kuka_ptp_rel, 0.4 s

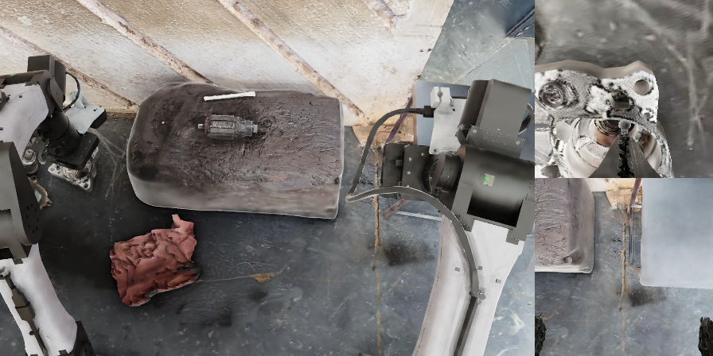R joints -13 76 98 -84 -7 -11, 271 -270 318, 48 2 -88, -1 -100 -2, 94. L joints 13 119 88 -60 1 27, 377 313 44, 0 -1 -100, -27 -96 1, 3. Camera -55 -81 963, 42 3 -91, 7 -100 0

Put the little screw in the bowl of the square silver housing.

L: PTP_REL {A1 -0.18, A2 -0.01, A3 -0.14, A4 0.14, A5 0.07, A6 -0.24}
L: GRIP(0.0)
